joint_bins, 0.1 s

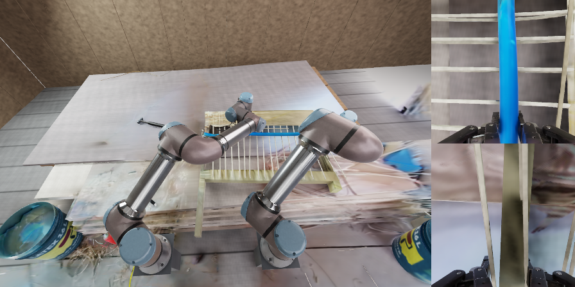R joints 40 -46 85 -139 -80 -46, 613 -736 95, 25 -2 -97, 6 100 0, 45. L joints 46 -31 47 -105 -90 50, 695 -209 122, -1 0 -100, 100 -6 -1, 26. Camera -126 -23 1049, 63 0 -78, -4 -100 -3

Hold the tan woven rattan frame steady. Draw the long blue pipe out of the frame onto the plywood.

128 128 128 128 128 128 15 128 128 129 128 128 128 0
